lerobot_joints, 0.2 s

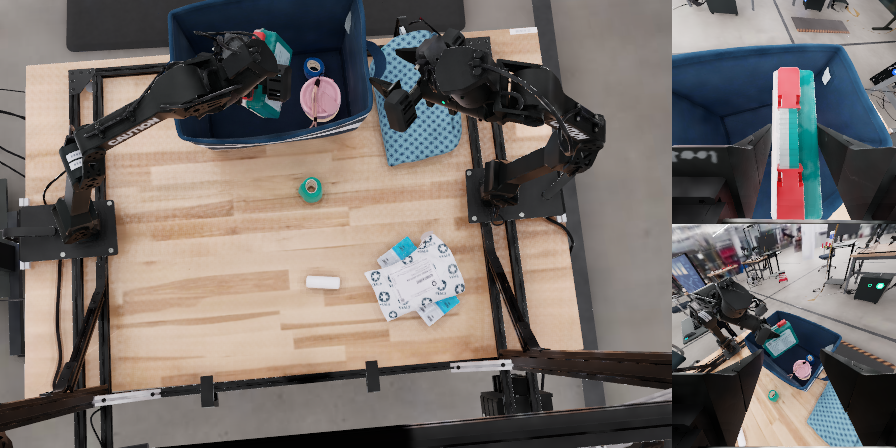R joints -10 75 119 -74 24 25, 121 -196 491, 55 70 -46, 71 -68 -18, 65. L joints 19 115 129 -69 -24 -49, 219 27 311, 56 -36 -75, -32 -93 20, 46. Camera -298 -73 1479, 18 -2 -98, -9 -100 0
{"right_j1.pos": -9.8, "right_j2.pos": 75.0, "right_j3.pos": 118.9, "right_j4.pos": -74.2, "right_j5.pos": 24.3, "right_j6.pos": 25.4, "right_grip.pos": 82, "left_j1.pos": 18.5, "left_j2.pos": 114.9, "left_j3.pos": 128.9, "left_j4.pos": -69.5, "left_j5.pos": -24.0, "left_j6.pos": -48.7, "left_grip.pos": 58}

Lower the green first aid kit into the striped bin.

{"right_j1.pos": -9.8, "right_j2.pos": 75.0, "right_j3.pos": 118.9, "right_j4.pos": -74.2, "right_j5.pos": 24.3, "right_j6.pos": 25.4, "right_grip.pos": 83, "left_j1.pos": 19.8, "left_j2.pos": 128.4, "left_j3.pos": 131.0, "left_j4.pos": -67.4, "left_j5.pos": -28.0, "left_j6.pos": -54.7, "left_grip.pos": 1}
